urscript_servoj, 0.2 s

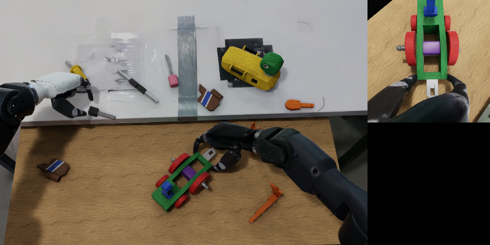R joints -53 -27 67 36 -7 -19 18, 455 -59 -33, -36 35 -87, 69 72 0, 52, tips 0 96 172, 1 165 187, -13 98 116, -31 103 119, -51 105 116. L joints -53 45 -41 35 12 -4 -34, 558 236 40, -15 -60 -79, 97 -25 0, 34, tips 36 90 175, 37 141 185, 37 94 119, 53 96 115, 70 102 111. Camera 126 -17 905, 42 2 -91, 4 -100 0
servoj([-0.9306, -0.4697, 1.1646, 0.6231, -0.1307, -0.3389, 0.3158]) # right
rq_move(103) # right
set_thumb([0.000, 0.096, 0.172]) # right
set_index([0.001, 0.165, 0.187]) # right
set_middle([-0.013, 0.098, 0.116]) # right
set_ring([-0.031, 0.103, 0.119]) # right
set_little([-0.051, 0.105, 0.116]) # right
servoj([-0.9200, 0.7791, -0.7230, 0.6058, 0.2082, -0.0765, -0.6018]) # left
rq_move(154) # left
set_thumb([0.036, 0.090, 0.175]) # left
set_index([0.037, 0.141, 0.185]) # left
set_middle([0.037, 0.094, 0.119]) # left
set_ring([0.053, 0.096, 0.115]) # left
set_little([0.070, 0.102, 0.111]) # left

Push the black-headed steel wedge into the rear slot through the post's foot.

rq_move(250) # right
set_index([0.001, 0.164, 0.187]) # right
servoj([-0.9311, 0.7794, -0.7257, 0.6249, 0.2210, -0.0815, -0.5920]) # left
rq_move(137) # left
